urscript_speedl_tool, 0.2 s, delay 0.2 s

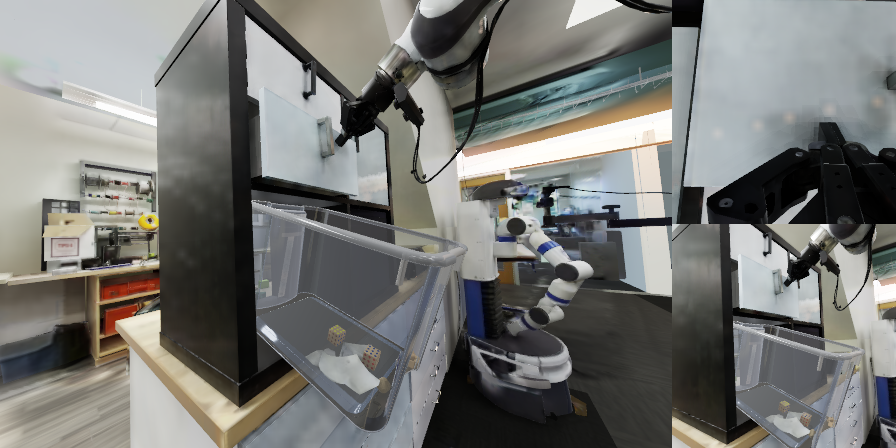R 26 -239 547, -68 56 48, -58 0 -82, 0. Camera 243, 0 -4 100, 100 6 0

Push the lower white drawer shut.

speedl(in_tool([-0.020, 0.002, 0.030, 0.00, 0.00, 0.00]), a=5)
rq_move(255)
